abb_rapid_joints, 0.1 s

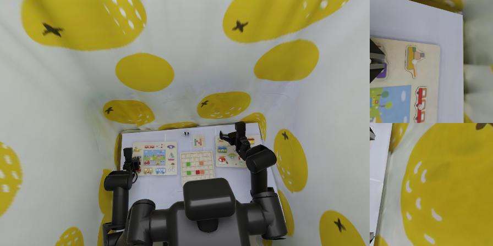R joints 0 -13 -6 -142 -34 83 -12, 456 -213 220, 80 15 -58, 17 -99 -3, 107. L joints 20 28 16 -121 35 65 4, 361 380 33, 57 0 -82, 0 -100 0, 7. Camera 51 57 1249, 41 -1 -91, -7 -100 -2
T_ROB_R: MoveAbsJ [-0.3,-13.0,-6.4,-142.1,-33.6,82.8,-12.3], vmax, fine, tool0;
T_ROB_R: g_MoveTo 106.6;
T_ROB_L: MoveAbsJ [19.5,28.2,16.3,-121.1,35.2,65.4,4.2], vmax, fine, tool0;
T_ROB_L: g_MoveTo 7.1;

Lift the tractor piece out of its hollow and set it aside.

T_ROB_L: MoveAbsJ [19.4,28.2,17.5,-123.0,36.3,67.8,4.8], vmax, fine, tool0;
T_ROB_L: g_MoveTo 0.0;
